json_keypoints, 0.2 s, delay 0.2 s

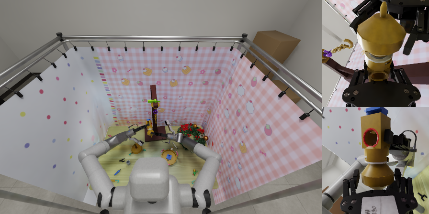R 448 41 277, -1 93 36, 53 31 -79, 67. L 499 65 316, 18 -88 43, 61 -24 -75, 36. Camera -113 -31 1173, 69 0 -72, 0 -100 1
{"right": {"points": [449.3, -71.2, 234.4, 424.6, 27.3, 311.8, 470.6, 54.4, 242.7]}, "left": {"points": [477.2, 171.1, 264.0, 516.1, 58.4, 295.0, 482.0, 72.0, 337.1]}}

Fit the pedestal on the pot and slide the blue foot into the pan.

{"right": {"points": [449.5, -91.3, 226.9, 424.2, 7.0, 304.7, 470.9, 34.5, 234.6]}, "left": {"points": [477.1, 171.1, 264.0, 512.5, 59.8, 299.3, 485.5, 70.6, 332.7]}}
